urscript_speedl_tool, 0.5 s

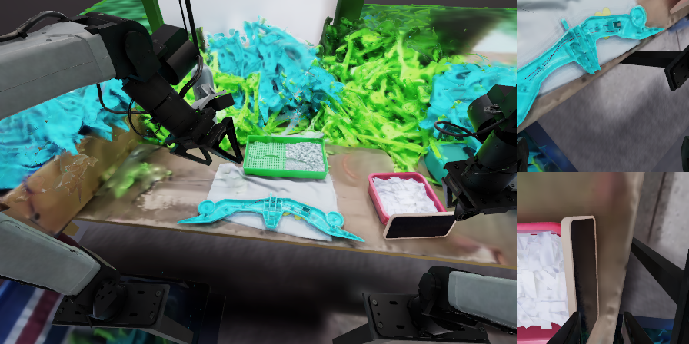R 387 410 246, 16 99 -2, 2 -3 -100, 27. L -78 333 317, 56 82 -11, 70 -54 -46, 98. Camera 553, -1 76 64, 100 1 0

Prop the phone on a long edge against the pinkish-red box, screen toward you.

speedl(in_tool([0.000, 0.019, -0.006, 0.04, 0.00, 0.01]), a=5) # right
rq_move(183) # right
speedl(in_tool([0.000, 0.000, 0.000, 0.00, 0.00, 0.00]), a=5) # left
rq_move(0) # left
